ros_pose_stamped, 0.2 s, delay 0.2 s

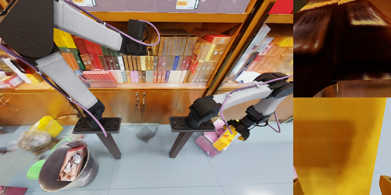R 64 -640 265, 1 -1 -100, -84 -55 0, 79. L 379 42 743, 96 -2 -28, -2 -100 -2, 49. Camera -252 5 928, 73 -3 -69, -2 -100 1
right_pose: {position: {x: 0.0643, y: -0.6397, z: 0.2648}, orientation: {x: 0.880, y: -0.475, z: 0.008, w: 0.003}}
right_gripper: {position: 0.0792}
left_pose: {position: {x: 0.3785, y: 0.0420, z: 0.7430}, orientation: {x: -0.800, y: 0.013, z: -0.600, w: 0.000}}
left_gripper: {position: 0.0494}

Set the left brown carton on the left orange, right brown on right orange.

right_pose: {position: {x: 0.0640, y: -0.6362, z: 0.2842}, orientation: {x: 0.881, y: -0.473, z: 0.005, w: 0.000}}
right_gripper: {position: 0.0800}
left_pose: {position: {x: 0.3034, y: 0.0463, z: 0.7449}, orientation: {x: -0.800, y: 0.008, z: -0.600, w: 0.007}}
left_gripper: {position: 0.0090}
